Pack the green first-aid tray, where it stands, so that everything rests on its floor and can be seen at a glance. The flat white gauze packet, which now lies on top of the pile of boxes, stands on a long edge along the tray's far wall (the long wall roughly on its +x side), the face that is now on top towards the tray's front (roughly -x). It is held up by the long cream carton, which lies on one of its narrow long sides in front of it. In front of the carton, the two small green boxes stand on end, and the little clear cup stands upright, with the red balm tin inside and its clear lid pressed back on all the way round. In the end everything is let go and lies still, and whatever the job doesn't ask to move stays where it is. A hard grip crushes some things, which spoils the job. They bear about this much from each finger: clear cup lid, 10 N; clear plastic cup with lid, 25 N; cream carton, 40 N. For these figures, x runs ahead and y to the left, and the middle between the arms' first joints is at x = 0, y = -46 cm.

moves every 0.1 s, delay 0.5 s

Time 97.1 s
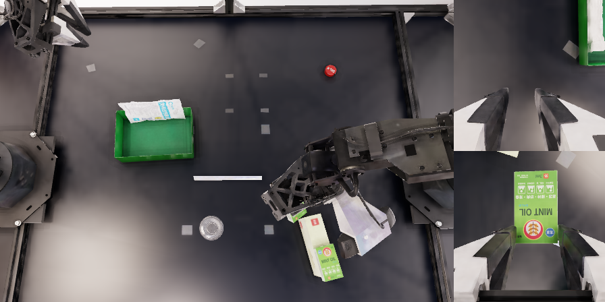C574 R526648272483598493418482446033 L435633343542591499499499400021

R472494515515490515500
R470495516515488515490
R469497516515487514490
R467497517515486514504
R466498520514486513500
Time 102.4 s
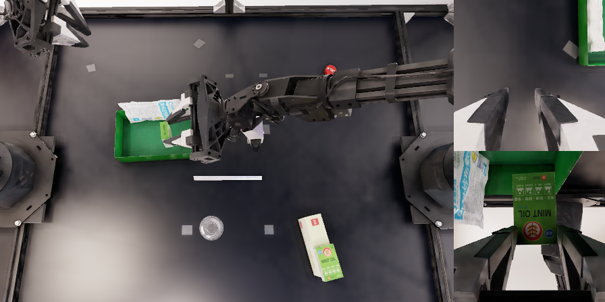C574 R469650303417555495505499400033 L435632343542591499499499400021

R504519493498499497500
R505522492498499497500
R505523492499499497500
R505521493498499497500
R505517492498499497500
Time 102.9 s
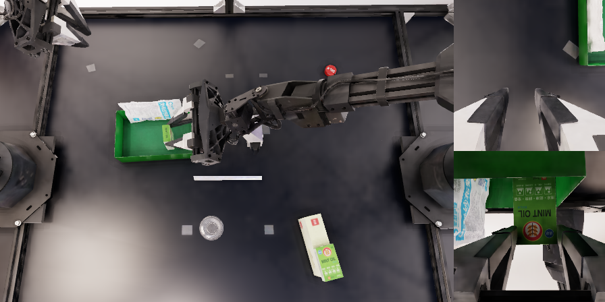C574 R469654303417555495505499400033 L435632343542591499499499400021

R505516493498499497500
R505515494499499497500
R504515494499499497500
R505515494499499497500
R504512495499499497500
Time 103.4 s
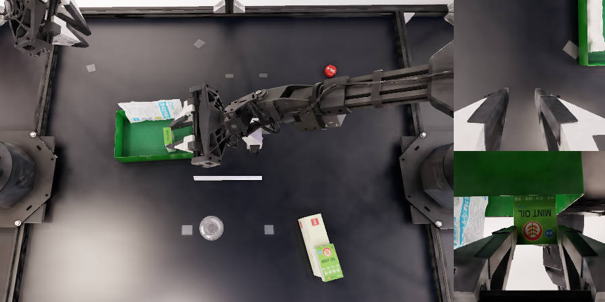C574 R469656303417556495504498400032 L435632343542591499499499400021

R501505496
R501502499
hold
hold
hold
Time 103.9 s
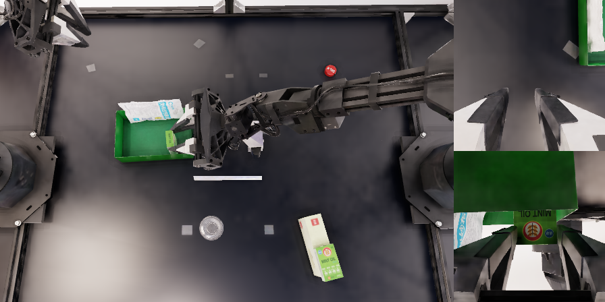C574 R470659302418557494505497400032 L435632343542591499499499400021

R500501500500500500514
R500501500500500500513
R500501500500500500508
hold
hold
